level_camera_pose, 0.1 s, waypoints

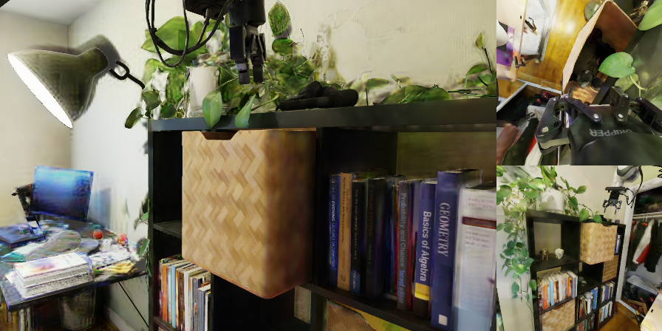R 7 -118 703, 10 98 16, 34 -18 92, 88. Camera 305, 0 7 100, 100 -1 0
R502470426510598516534482592088

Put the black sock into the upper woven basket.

R508466426518597517504482598088
